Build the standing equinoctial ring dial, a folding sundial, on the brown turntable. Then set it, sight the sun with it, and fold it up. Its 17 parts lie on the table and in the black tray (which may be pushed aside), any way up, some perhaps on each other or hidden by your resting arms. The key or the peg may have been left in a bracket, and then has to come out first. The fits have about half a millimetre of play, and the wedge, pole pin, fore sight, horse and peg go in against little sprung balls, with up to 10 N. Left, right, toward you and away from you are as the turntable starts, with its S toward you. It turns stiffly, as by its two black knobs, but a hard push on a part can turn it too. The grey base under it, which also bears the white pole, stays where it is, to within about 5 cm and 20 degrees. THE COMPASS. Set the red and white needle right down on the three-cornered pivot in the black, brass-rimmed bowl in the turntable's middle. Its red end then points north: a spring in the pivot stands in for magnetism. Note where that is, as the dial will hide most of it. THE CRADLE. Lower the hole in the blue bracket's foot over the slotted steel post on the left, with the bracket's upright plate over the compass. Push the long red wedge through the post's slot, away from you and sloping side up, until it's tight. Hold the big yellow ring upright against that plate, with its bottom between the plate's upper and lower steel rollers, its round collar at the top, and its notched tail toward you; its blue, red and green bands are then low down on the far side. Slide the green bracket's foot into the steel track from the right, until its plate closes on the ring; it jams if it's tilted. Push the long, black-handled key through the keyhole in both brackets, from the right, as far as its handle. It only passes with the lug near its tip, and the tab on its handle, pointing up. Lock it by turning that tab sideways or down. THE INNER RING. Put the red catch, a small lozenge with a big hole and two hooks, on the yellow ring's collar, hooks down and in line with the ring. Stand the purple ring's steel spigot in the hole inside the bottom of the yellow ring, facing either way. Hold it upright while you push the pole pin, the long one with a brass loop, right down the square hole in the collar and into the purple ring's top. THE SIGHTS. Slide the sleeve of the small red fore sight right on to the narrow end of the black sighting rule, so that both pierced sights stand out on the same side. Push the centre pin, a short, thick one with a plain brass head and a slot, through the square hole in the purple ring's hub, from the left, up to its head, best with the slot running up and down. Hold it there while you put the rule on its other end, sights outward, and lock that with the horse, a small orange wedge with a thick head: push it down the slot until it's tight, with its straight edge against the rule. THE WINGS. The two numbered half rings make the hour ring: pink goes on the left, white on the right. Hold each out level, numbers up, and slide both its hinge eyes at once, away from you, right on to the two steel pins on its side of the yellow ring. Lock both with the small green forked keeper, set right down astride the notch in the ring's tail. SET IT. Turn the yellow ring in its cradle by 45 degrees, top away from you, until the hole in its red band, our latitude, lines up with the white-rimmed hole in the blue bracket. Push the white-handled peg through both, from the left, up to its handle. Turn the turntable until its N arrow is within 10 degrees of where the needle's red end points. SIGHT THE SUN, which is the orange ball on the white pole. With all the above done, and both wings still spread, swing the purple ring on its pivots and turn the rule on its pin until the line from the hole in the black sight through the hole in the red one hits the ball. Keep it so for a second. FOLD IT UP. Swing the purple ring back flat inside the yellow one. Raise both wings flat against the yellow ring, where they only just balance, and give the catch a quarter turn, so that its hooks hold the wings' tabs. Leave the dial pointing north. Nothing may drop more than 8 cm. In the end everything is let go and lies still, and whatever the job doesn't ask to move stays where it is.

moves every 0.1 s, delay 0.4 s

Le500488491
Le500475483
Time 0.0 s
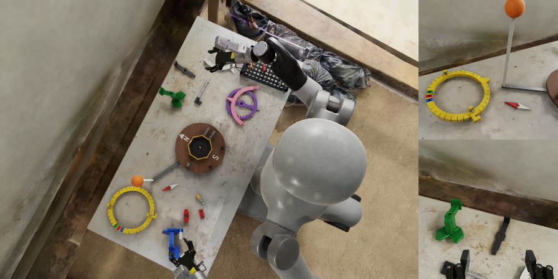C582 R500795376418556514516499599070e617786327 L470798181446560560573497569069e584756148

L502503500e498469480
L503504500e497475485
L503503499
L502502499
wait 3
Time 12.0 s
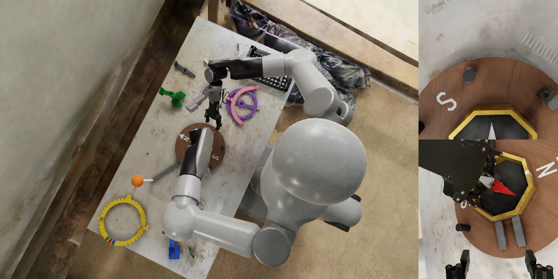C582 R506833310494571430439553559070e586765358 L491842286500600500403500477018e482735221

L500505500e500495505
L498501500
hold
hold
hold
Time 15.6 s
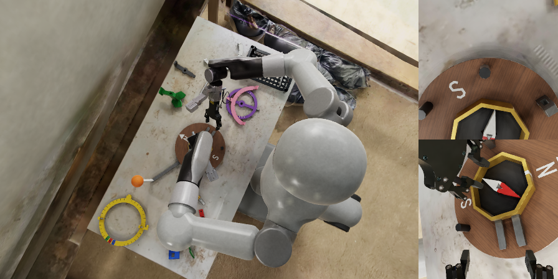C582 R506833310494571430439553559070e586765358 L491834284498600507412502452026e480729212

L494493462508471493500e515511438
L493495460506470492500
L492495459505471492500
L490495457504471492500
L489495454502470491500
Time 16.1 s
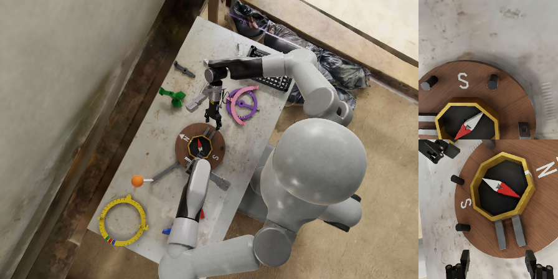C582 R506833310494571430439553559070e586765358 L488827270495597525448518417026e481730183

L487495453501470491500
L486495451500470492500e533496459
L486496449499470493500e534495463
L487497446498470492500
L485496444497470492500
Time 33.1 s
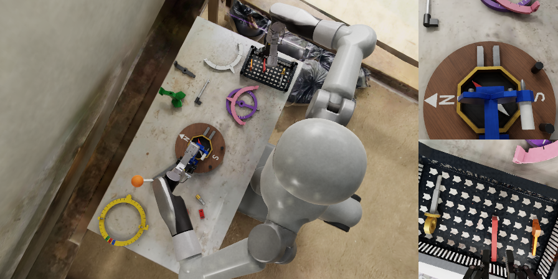C582 R573839395498596474400500508020e626737367 L479832269525589539584500446033e491751173

hold
R498502493500499500500
R495504486500498500500
R499513483500499500500
R504521485500502500500
R506524487
R504522491
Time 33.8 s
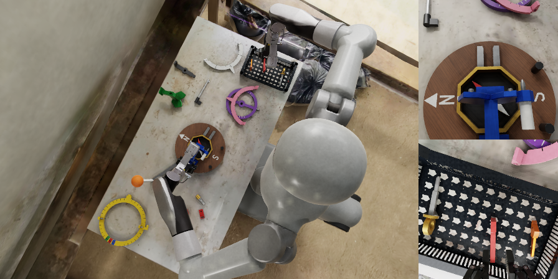C582 R572840393498597474400500507020e626737367 L479832269525589539584500446033e491751173

R501519495
R499516496
R498511496
R499508497
R499504500501501500480
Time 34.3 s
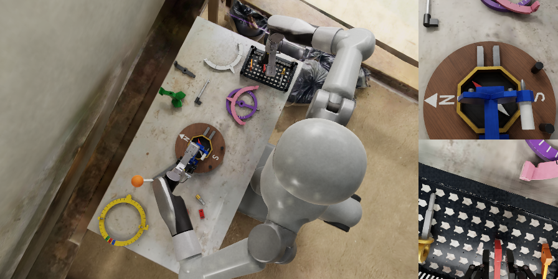C582 R573849387498597474400500508020e627741366 L479832269525589539584500446033e491751173

R500502500501501500480
R500500500500500500491
R501500500500500500494
R501500501500500500494
R501500501500500500494
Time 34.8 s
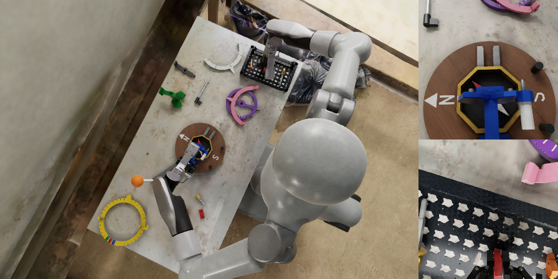C582 R573854386497597474400500509009e626745365 L479832269525589539584500446033e491751173

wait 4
R500491501
R500483500
R501475501
R502472501
R499472491501502499494
R496473480501504499494
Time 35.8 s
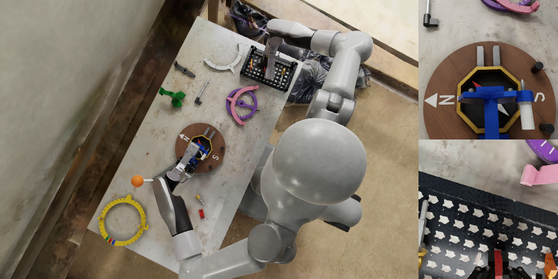C582 R572852386497597474400499509008e626742365 L479832269525589539584500446033e491751173

R494480461500504498494
R492486448500505498494
R490491439499505498494
R489493440499505498494
R484495438499505500494
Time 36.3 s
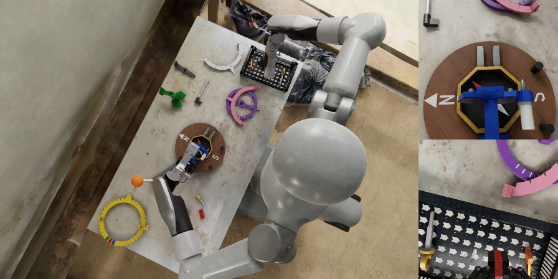C582 R569838380494597475401498516008e626723369 L479832269525589539584500446033e491751173

R483496438499506501494
R480498436498506501494
R480499436498506501494
R478499433497507502494
R478500433497507502494
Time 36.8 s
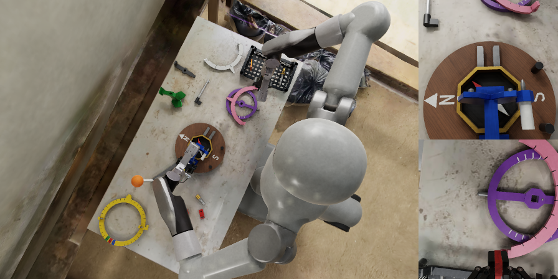C582 R563835351493597476404500527008e623715370 L479832269525589539584500446033e491751173

R477502433497507503494
R477502433497507503494
R478505433497507502494
R478507434497506501494
R482513444497505501494
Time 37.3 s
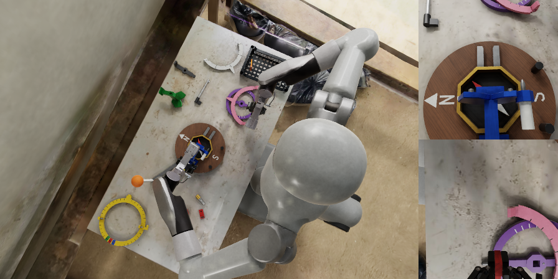C582 R554836321491597478408500540008e628743364 L479832269525589539584500446033e491751173

R485518456498506501494
R493520475499504500494e498526472
R497519488e505515479
R501515496
R501509499
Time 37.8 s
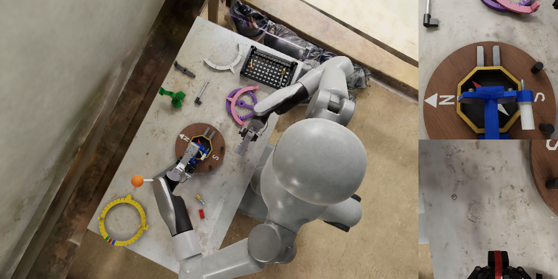C582 R545842293486596478414499551008e621770351 L479832269525589539584500446033e491751173

R500503499
hold
hold
hold
hold
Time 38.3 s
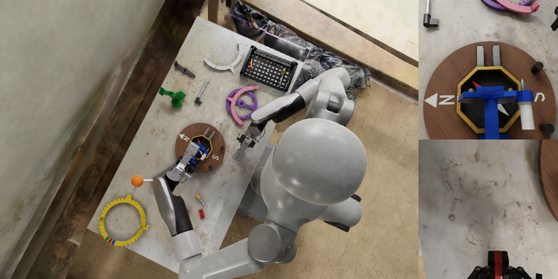C582 R544849288486596477415500553008e621776343 L479832269525589539584500446033e491751173

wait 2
R500504500
R500507500
R500506500
R500505500501500499494
R500506500
R499506500e503505490
R499505500e504505489
R501505498
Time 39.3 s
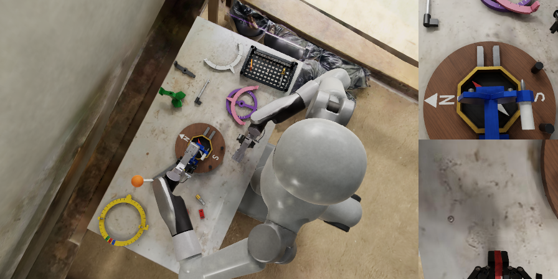C582 R544852288486596478415500553008e621777342 L479832269525589539584500446033e491751173

R501503500
hold
hold
hold
R500500500501500500517 L504492497501500500485
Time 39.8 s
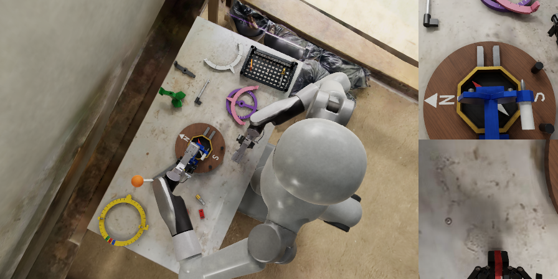C582 R544854288486597478415500553008e622778339 L479832269525589539584500446033e491751173

R500500500501500500517 L508484493501500500485
R501492501500500500513 L514472487501500500490
R501485503 L520463483502501499500
R501479507 L532463481504502499500
R502477509 L542467480505502498500
R499483524e508489510 L551495491507501495500
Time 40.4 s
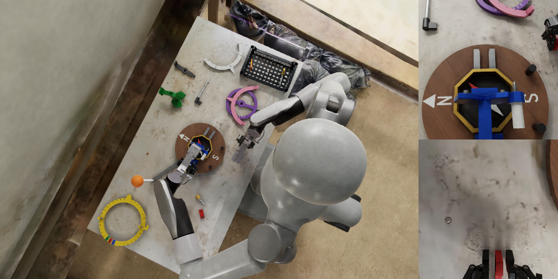C582 R544854288486597479415500553022e622778339 L482828267525588540584500446020e492749169

R498490537501501500500e511485512 L553520504509500494500
R498491548501503501500 L556536511508500493500e518527497
R497487552501503502500 L552540515507499493500e517533504
R497483556501502502500 L550541521506499493500
R497480556501502502500 L548543522504499494500
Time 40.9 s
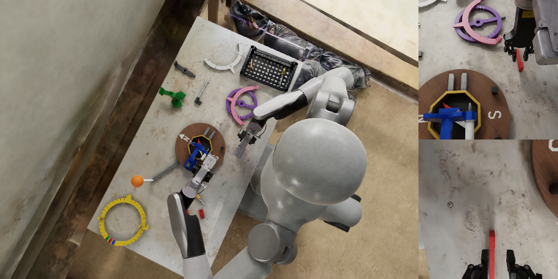C582 R544845295486597478415500553023e624774344 L501816262529582548583503445019e499744155

R501481557 L544538522503500495500
R505482556501500501500e509460523 L540533521503500496500
R509487550501499499500e506459522 L529524517
R514491546503498497500 L523517511
R513495530502498497500 L513511507
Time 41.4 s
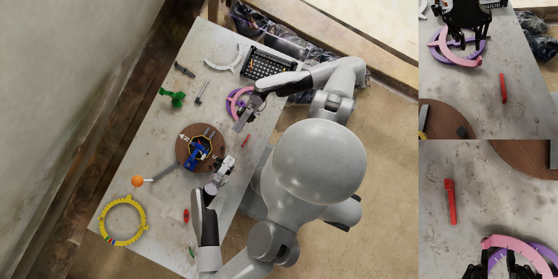C582 R542837320482596478417497556023e630762352 L525836271536573558585501447019e505759159

R511498521501498496500 L509507504e508509504
R507499512500498497500e496484509 L504504502e506506501
R503498510e496484508 L503502501
R503499506
R502500502
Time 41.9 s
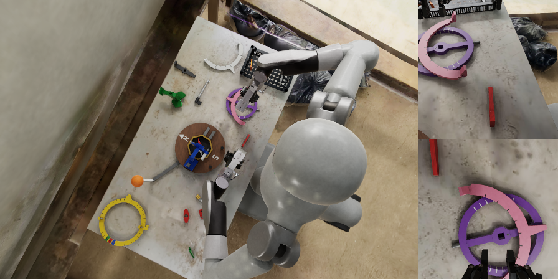C582 R547831341484596479416498554023e633746360 L536845278537571560585500447019e509768165

hold
hold
hold
hold
hold
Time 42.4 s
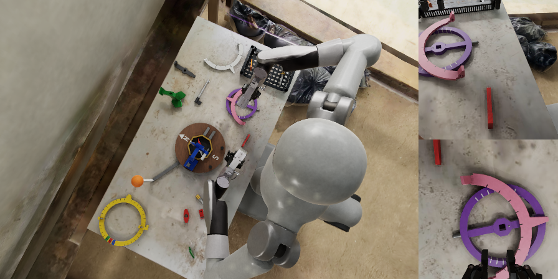C582 R548831343486597479415499553023e633742362 L537845278538571560585500447019e511770166

L505498505501499500500
L511496511501498500500
L515503519500500499500
L515511525
L511514520
L508512514
L507512510
L508510509
L506508506
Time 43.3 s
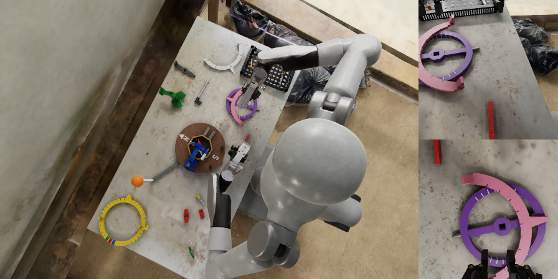C582 R548831344486597479415500553023e633742362 L541848286537571560585500448019e512774172

L504505504
L503503501500501500480
L503501500500501500480
L502500500500501500490
L501500500500501500493
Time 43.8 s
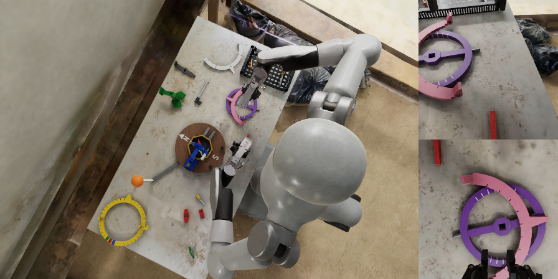C582 R548831344486597479415500553023e633742362 L544853291537571560585500448019e514778178

L501500499500501500493
L501500499500500500493
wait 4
L501492499
L501484499
R496502491498500501500 L500476501
R491503482496500502500 L498472502
R483505464491500506500e498519493 L495467497501496500493
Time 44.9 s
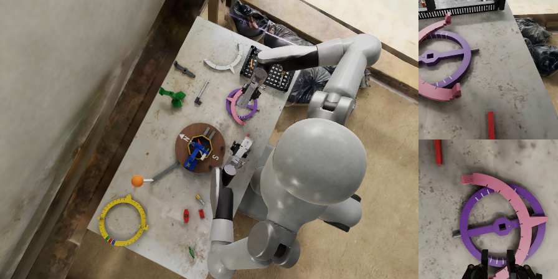C582 R548831344486597479415500553023e633742362 L545853291537571560585500447007e514778178

R477506451486500509500e499527488 L491465492500491500493
R475507443482500511500 L484465480500482499493
R472508440479501513500 L479464473501476498493
R475508444481501511500 L478477468500473498493
R478508449484501509500 L478486471500472498493e541490461
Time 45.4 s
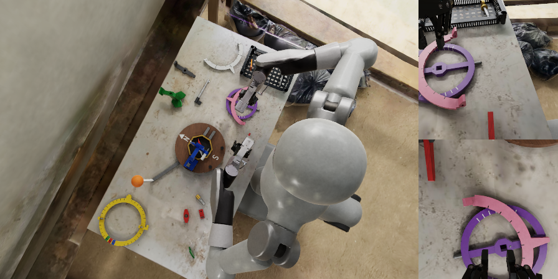C582 R543832334481594470415499553023e632748360 L544840290534571561587500451007e514775172

R482505462489500507500 L479495472499472498493e544493469
R487504472493500504500 L479499474499471498493
R491502484497500502500 L479503475499471498493
R495501489498500501500 L478505476499472499493
R498500495 L475508478500472499493
